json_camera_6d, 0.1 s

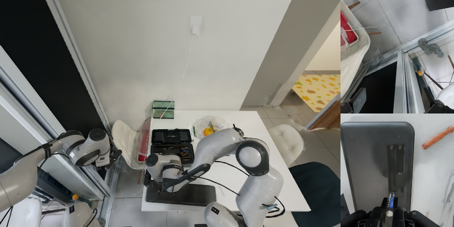R -27 469 1029, 18 68 71, 8 -73 68, 14. L -408 303 983, -23 59 77, -43 65 -63, 89. Camera 1146, 2 -69 -73
{"right": {"position": [-0.027, 0.469, 1.029], "rotation": [-0.981, 0.063, 0.183, 0.080, -0.730, 0.679], "gripper": 0.014}, "left": {"position": [-0.408, 0.303, 0.983], "rotation": [0.876, 0.471, -0.107, -0.427, 0.651, -0.627], "gripper": 0.089}}

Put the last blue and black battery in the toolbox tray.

{"right": {"position": [-0.030, 0.422, 1.006], "rotation": [-0.992, 0.033, 0.125, 0.063, -0.722, 0.689], "gripper": 0.000}, "left": {"position": [-0.408, 0.303, 0.983], "rotation": [0.876, 0.471, -0.106, -0.427, 0.651, -0.628], "gripper": 0.089}}
